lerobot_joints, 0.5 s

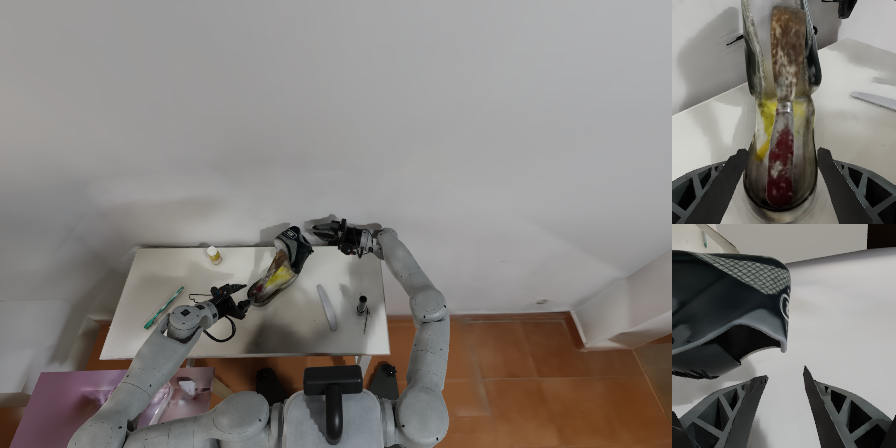R joints -7 -69 -19 -40 -2 -59 -23, 616 38 176, 22 97 4, 16 -7 98, 32. L joints 34 12 -17 -118 -76 12 -23, 424 266 105, 64 -56 -53, -66 -75 -1, 56. Camera -81 13 1212, 57 -4 -82, -4 -100 2
{"right_j1.pos": -6.6, "right_j2.pos": -68.9, "right_j3.pos": -18.6, "right_j4.pos": -40.2, "right_j5.pos": -1.7, "right_j6.pos": -59.4, "right_j7.pos": -23.1, "right_grip.pos": 39, "left_j1.pos": 34.3, "left_j2.pos": 11.8, "left_j3.pos": -17.5, "left_j4.pos": -118.2, "left_j5.pos": -76.0, "left_j6.pos": 12.0, "left_j7.pos": -22.9, "left_grip.pos": 68}

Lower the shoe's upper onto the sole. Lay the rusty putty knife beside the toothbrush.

{"right_j1.pos": -7.1, "right_j2.pos": -76.0, "right_j3.pos": -18.5, "right_j4.pos": -36.1, "right_j5.pos": 1.7, "right_j6.pos": -56.9, "right_j7.pos": -20.7, "right_grip.pos": 29, "left_j1.pos": 35.0, "left_j2.pos": 4.1, "left_j3.pos": -17.2, "left_j4.pos": -115.9, "left_j5.pos": -74.8, "left_j6.pos": 13.3, "left_j7.pos": -17.7, "left_grip.pos": 56}
